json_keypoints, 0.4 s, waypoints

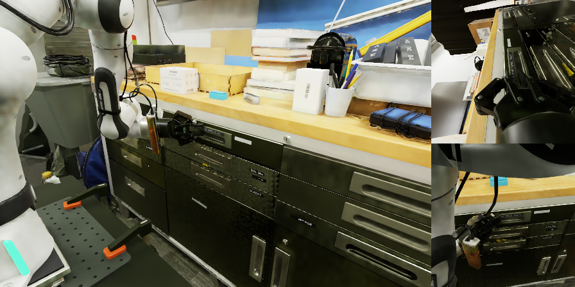R 592 142 240, 54 -84 4, 12 3 -99, 33. Camera 6 -491 535, 67 64 -38, 69 -72 1
{"arm": {"points": [528.0, 243.1, 234.7, 589.3, 141.3, 266.0, 595.4, 142.6, 213.3]}}

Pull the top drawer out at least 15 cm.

{"arm": {"points": [498.5, 239.9, 239.4, 563.6, 139.9, 255.5, 565.6, 140.0, 235.6]}}
